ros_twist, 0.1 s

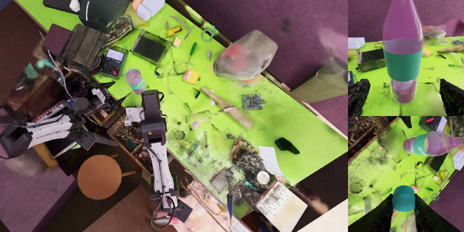R 302 4 617, 26 40 -88, 68 57 46, 29. L 301 216 452, 95 -29 -14, -30 -96 0, 93. Camera 198 -189 1506, 15 11 -98, 58 -82 0

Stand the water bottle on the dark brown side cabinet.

right_twist: {linear: {x: -0.002, y: -0.015, z: 0.000}, angular: {x: -0.06, y: -0.03, z: -0.02}}
right_gripper: {position: 0.000}
left_twist: {linear: {x: 0.003, y: 0.003, z: 0.010}, angular: {x: 0.02, y: -0.06, z: 0.01}}
left_gripper: {position: 0.094}
